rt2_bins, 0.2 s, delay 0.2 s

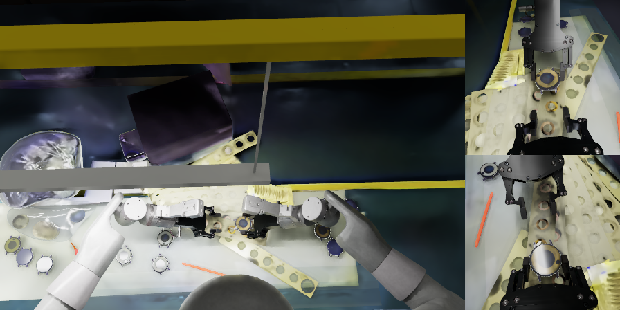R 340 -40 73, 9 69 -72, 99 -14 0, 47. L 345 53 81, -1 -84 -55, -100 2 0, 39. Camera 79 12 1181, 40 -2 -92, -5 -100 0

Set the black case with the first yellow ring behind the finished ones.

0 128 133 128 128 128 128 106 128 128 128 128 128 128 114
